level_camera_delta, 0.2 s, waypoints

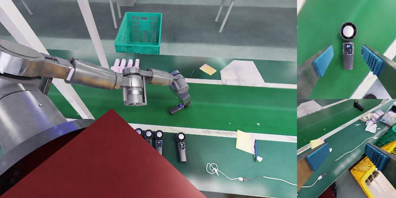R 653 644 29, 54 68 50, 70 -3 -72, 74. L 205 768 518, 29 94 17, 50 0 -86, 57. Base. Head 43 56. Camera 874, -1 82 57, 100 1 0

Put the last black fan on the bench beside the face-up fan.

R500502500500500499500 L503507500500501500501 B500500500 E497499
